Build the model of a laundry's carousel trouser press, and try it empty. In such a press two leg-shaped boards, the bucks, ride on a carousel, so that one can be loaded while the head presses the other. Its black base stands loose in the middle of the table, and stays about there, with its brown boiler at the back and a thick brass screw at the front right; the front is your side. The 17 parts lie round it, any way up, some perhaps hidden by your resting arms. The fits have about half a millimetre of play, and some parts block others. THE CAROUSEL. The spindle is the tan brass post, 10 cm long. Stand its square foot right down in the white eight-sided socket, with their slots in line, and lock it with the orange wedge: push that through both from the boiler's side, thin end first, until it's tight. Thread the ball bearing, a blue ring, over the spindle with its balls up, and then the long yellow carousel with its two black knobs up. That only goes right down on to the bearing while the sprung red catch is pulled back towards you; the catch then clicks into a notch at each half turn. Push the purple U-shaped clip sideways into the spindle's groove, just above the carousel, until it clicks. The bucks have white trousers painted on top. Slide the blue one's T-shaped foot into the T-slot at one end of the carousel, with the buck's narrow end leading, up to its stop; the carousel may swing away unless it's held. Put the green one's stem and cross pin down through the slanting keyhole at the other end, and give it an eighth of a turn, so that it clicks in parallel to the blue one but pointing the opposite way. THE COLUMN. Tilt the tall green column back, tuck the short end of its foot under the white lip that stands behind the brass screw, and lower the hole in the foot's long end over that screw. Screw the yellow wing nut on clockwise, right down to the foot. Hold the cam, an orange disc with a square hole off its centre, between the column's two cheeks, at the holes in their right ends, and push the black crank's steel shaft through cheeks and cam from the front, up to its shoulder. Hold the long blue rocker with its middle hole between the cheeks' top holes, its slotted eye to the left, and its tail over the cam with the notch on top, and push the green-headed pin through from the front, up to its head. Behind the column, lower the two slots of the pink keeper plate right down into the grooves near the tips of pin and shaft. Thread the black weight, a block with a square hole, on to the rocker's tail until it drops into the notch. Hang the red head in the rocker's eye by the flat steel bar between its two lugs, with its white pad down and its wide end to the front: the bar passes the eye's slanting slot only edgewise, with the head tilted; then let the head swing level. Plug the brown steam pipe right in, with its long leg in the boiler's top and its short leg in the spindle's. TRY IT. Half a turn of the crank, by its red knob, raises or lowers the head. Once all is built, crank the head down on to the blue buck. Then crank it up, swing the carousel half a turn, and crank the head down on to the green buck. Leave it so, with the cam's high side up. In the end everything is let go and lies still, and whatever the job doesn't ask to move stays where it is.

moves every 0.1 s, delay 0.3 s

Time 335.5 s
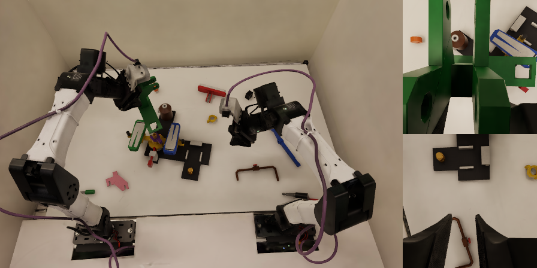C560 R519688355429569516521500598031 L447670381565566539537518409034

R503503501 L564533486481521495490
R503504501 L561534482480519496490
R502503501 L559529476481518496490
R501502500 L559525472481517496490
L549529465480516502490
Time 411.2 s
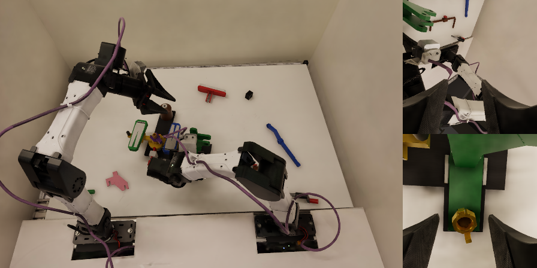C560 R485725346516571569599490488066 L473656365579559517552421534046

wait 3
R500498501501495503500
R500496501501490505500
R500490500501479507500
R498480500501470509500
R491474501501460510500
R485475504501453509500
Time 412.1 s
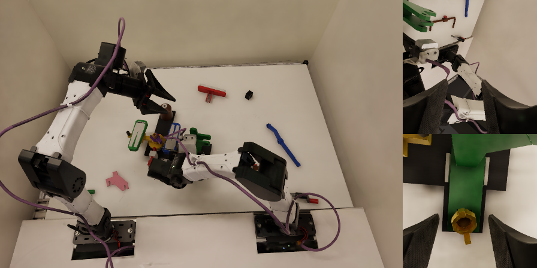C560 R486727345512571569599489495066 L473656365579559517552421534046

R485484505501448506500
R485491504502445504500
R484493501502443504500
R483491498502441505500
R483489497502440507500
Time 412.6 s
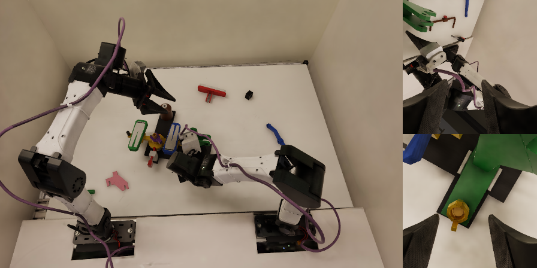C560 R486722344474574562590495543066 L473656365579559517552421534046

R484489494503439507500
R486491491503442507500
R488492489503444507500
R489492489502451507500
R490493491501458507500
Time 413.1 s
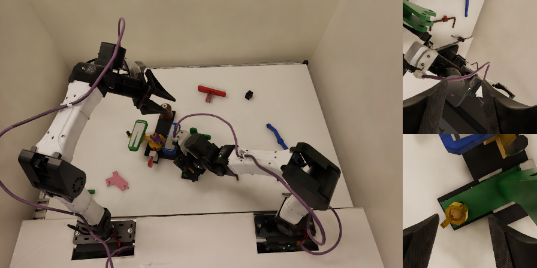C560 R484722345443576533548497588066 L473656365579559517552421534046

R490495492501467507500
R492497493500474506500
R493500494500482506500
R494501497500489506500
R494501499500493506500
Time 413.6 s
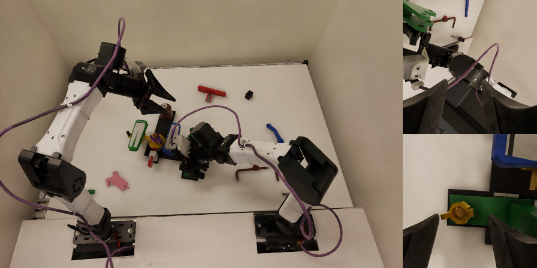C560 R482722343434575505505498600066 L473656365579559517552421534046

R495501500500495506500
R495503501500496506500
R495502502501497506500
R495502502501498507500
R496502501500498506500
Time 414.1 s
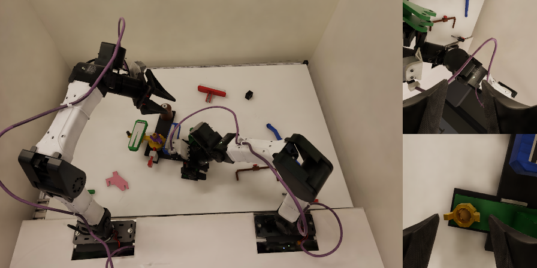C560 R482725341434575499498499600066 L473656365579559517552421534046

R497502500500498506500
R499504498499498505500
R500503498499498505500
R500503498499498505500
R500502498499498504500
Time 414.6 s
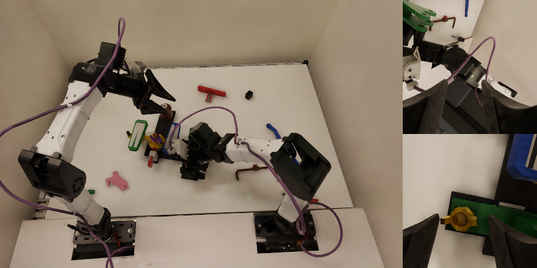C560 R481725342433574500497498600066 L473656365579559517552421534046

R500502497499498504500
R500501498499498504500
R499500499500498503500
R498498500
R498497500
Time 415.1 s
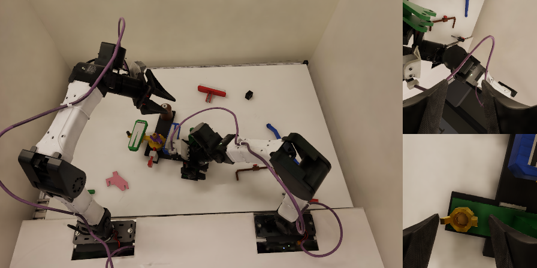C560 R481726342431573499497499600066 L473656365579559517552421534046

hold
hold
hold
R501500500500500500468
R500500500500500500468
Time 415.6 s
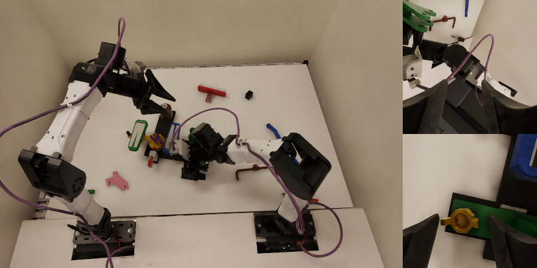C560 R481726342430571498495498600066 L473656365579559517552421534046

R500500500500500500477
R501499505502502499487
R501499505502502499487
R501499505502502499487
R500499504
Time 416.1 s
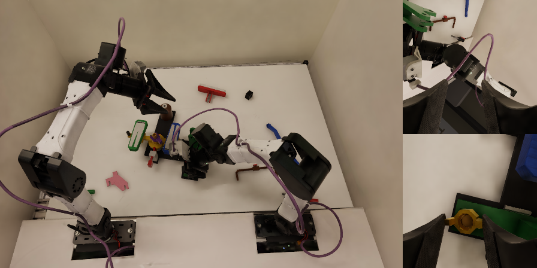C560 R481726341429571496494500600048 L473656365579559517552421534046

R500499504
R500499504
R500499504
R500499504
R500499504
R500499504
R500499503
R500499503
R500499503
R500499503
R500499503
R500499503
R503502502500514500490
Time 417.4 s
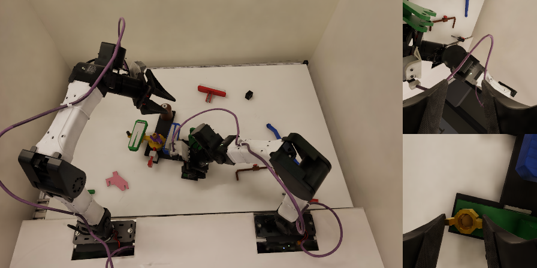C560 R481726341430571496495500600048 L473656365579559517552421534046

R506505501500528499490
R506505502500540499490
R507506503498549499490
R500500500500500500490
R500500500500500500490
R500500498499494500490
R498500497499496500490
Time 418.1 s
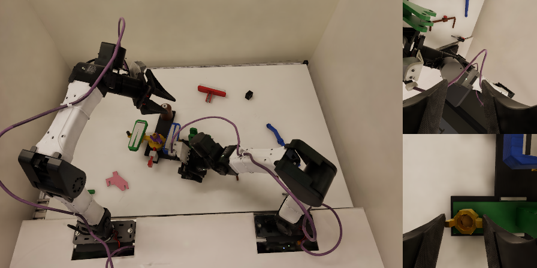C560 R480726342433571521522492597049 L473656365579559517552421534046

R498500497499496500490
R498500497499496500519
R498500497499496500519
R498500497499496500517
R496500493497496502500
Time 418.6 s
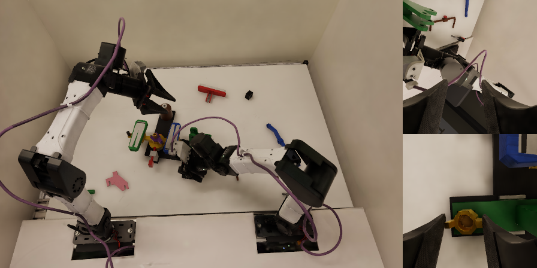C560 R481726342433571519520493598050 L473656365579559517552421534046

R495500491496496502500
R496501491496496502500
R497501492497497501500
R498501494497498501500
R499501496
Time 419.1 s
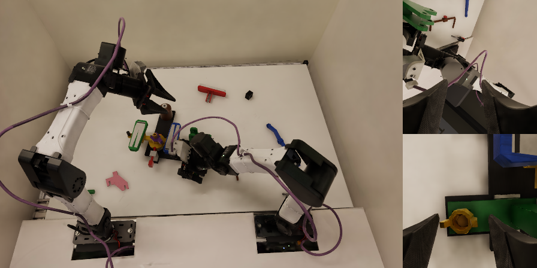C560 R481726343433571520519491598066 L473656365579559517552421534046

R499501498
hold
hold
hold
hold
